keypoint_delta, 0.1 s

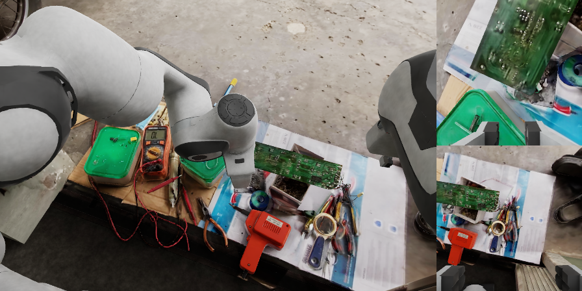R 344 469 268, -3 100 0, 98 3 -18, 78. L 50 709 437, 6 97 24, 10 24 -97, 22. Camera 840, 0 83 55, 100 0 0

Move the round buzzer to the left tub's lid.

R500500500 L486501527491502475513507485
